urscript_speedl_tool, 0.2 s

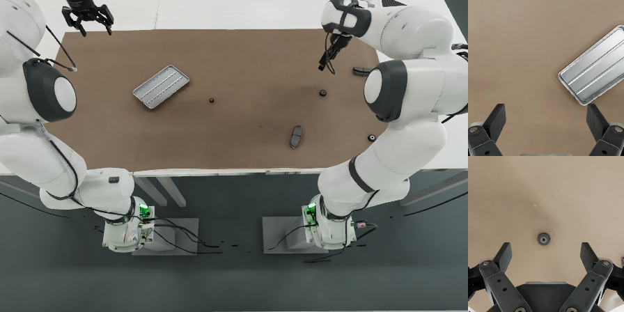R 385 815 799, -10 99 -1, 65 8 75, 88. L -497 665 794, -3 100 -1, 99 3 11, 87. Camera 957, 0 91 42, 100 0 0

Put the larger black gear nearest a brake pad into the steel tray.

speedl(in_tool([-0.079, -0.008, 0.142, -0.02, 0.05, -0.69]), a=5) # right
rq_move(0) # right
speedl(in_tool([0.000, 0.000, 0.000, 0.00, 0.00, 0.00]), a=5) # left
rq_move(1) # left
